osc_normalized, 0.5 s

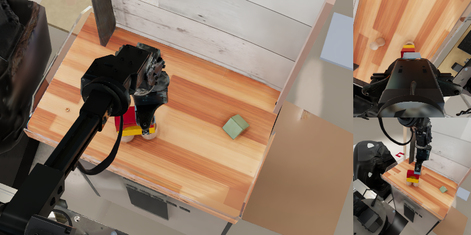R 250 2 133, 1 -1 -100, -88 -47 0, 29. Camera 9 -152 867, 32 13 -94, 39 -92 0

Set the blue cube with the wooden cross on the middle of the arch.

[-0.005, 0.084, -0.008, 0.001, 0.002, 0.012, 0.34]
